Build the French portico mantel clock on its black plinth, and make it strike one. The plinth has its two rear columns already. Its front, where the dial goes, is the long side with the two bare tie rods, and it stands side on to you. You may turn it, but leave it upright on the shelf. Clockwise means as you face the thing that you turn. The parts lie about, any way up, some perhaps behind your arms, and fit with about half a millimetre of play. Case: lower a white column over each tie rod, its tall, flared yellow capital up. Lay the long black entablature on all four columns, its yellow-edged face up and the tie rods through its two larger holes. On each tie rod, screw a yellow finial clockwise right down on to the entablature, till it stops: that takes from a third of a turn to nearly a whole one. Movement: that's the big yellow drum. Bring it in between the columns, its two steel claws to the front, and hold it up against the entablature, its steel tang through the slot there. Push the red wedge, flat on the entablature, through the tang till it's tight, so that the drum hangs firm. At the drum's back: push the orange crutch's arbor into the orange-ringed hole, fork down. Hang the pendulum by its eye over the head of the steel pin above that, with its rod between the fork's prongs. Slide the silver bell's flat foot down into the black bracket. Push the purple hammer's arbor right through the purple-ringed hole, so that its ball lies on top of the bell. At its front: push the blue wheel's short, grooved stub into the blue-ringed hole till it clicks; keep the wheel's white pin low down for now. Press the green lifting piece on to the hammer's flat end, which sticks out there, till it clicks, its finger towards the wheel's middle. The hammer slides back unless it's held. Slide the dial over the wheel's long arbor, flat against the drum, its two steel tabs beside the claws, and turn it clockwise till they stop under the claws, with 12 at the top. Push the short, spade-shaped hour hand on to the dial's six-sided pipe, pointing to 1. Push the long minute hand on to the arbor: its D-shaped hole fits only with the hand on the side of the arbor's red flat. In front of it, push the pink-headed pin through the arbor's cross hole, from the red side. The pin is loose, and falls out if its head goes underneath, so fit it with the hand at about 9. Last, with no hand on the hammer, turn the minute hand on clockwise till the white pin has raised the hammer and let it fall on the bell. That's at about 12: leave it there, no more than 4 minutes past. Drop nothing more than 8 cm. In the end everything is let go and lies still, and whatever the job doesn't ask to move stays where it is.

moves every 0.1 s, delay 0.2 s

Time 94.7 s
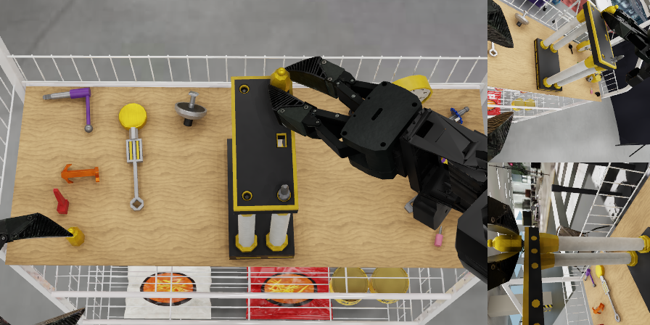C570 R511696347428536559437501423019e612665243 L461712294577555534519530407078e382642200

R499502499499518501490
R499502499500517501490
R500502500500517500490
R499502500499509500490
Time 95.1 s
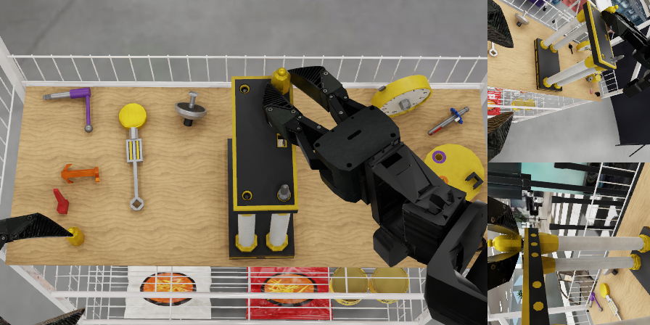C570 R511696347447536577418500443019e610669242 L461712294577555534519530407078e382642200

R499502499
R499502499
R499502499
R500502499
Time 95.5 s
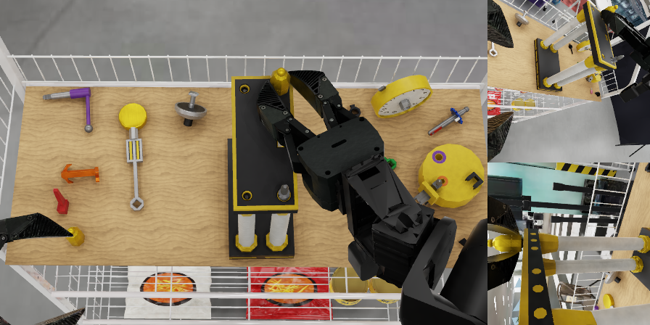C570 R511696347456536582412500453019e607672242 L461712294577555534519530407078e382642200

R500502499
R499502499
R499502499
R500502499
R500502499
R499502499
R499502499
R500502499
R500502499
R499502499
R499502499
R500502499
R500502499
R499502499
R499502499
R500502499
R500502499
R499502499
R499502499
R500502499
R499502499499499500528
R499502499499499500528
R500501499497494499523
R501498500496489498509
R506495504496487497500
R504496503495486496500
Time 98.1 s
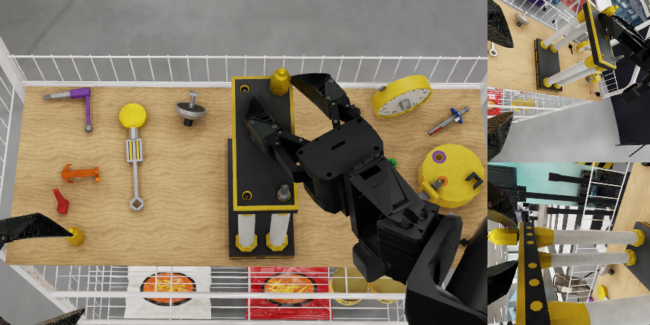C570 R510697346450539577416500446045e607670243 L461712294577555534519530407078e382642200

R505496504496487496500
R504495504497487496500
R505498504496487495500
R504497504496487495500
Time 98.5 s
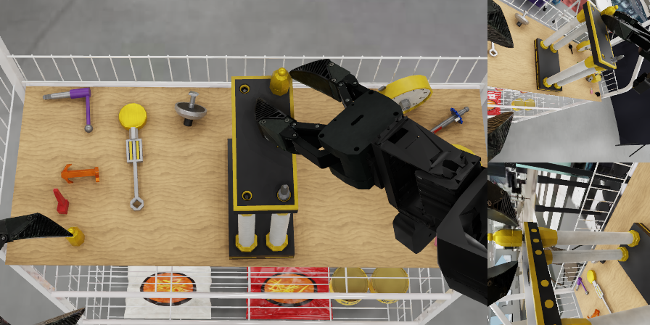C570 R510696345437547562430499429046e609662246 L461712294577555534519530407078e382642200

R502497504497486495500
R502498504498486495500
R503498504498487495500
R502498503497487494500
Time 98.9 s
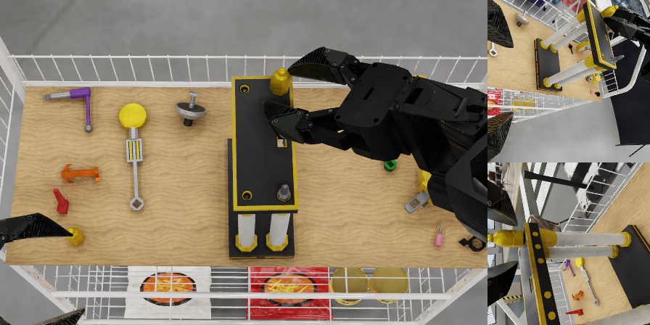C570 R511696345429555544447500415046e607654251 L461712294577555534519530407078e382642200

R501498504498486494500
R500498505499486495500
R502500505499493497460
R502499505500500499460
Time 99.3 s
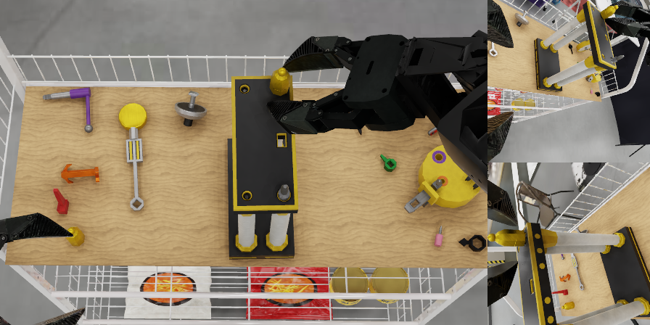C570 R510696344426562525468500405046e601648256 L461712294577555534519530407078e382642200

R501499502500501500465
R500499499500500500481
R500499500500500500481
R499499500500499500481
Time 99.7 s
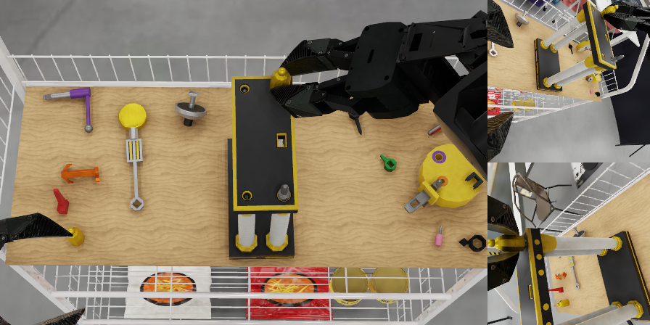C570 R511696346427564523470500405020e598646258 L461712294577555534519530407078e382642200

hold
hold
hold
hold
